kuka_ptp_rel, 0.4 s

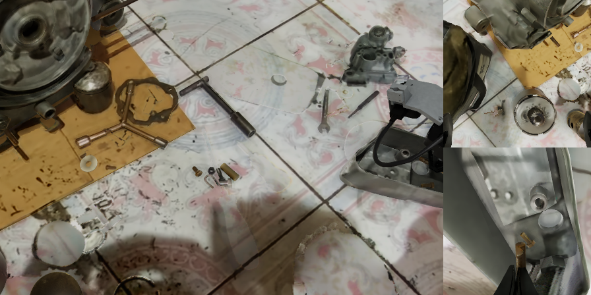R joints -14 112 89 -69 0 -65, 346 -366 83, -5 1 -100, 77 -63 -4, 3. L joints 12 78 97 -84 7 11, 275 316 299, 44 -4 -90, -2 -100 3, 98. Camera -9 -5 714, 51 -8 -85, -4 -100 7

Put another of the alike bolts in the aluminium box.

R: PTP_REL {A1 -0.55, A2 1.28, A3 -4.75, A4 6.12, A5 -0.16, A6 -0.99}
R: GRIP(1.4)
